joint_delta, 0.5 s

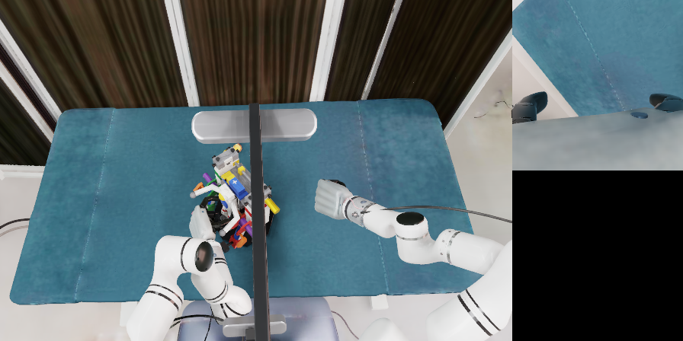R joints 46 -31 37 -123 -141 -12 18, 392 -250 257, 13 -49 -86, 47 79 -38, 103, tips -15 69 143, -23 160 147, -24 69 86, -40 74 74, -55 78 62. L joints -105 -114 5 -87 142 -99 131, 454 59 161, 66 -70 -29, 72 69 -1, 44, tips -12 90 127, 3 130 151, 10 72 83, 28 75 80, 45 79 71. Camera -43 0 1238, 49 -2 -87, -6 -100 -1

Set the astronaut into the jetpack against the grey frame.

R500500500500500500500502t500501500 L502501500502506501502508t500499501i500500500
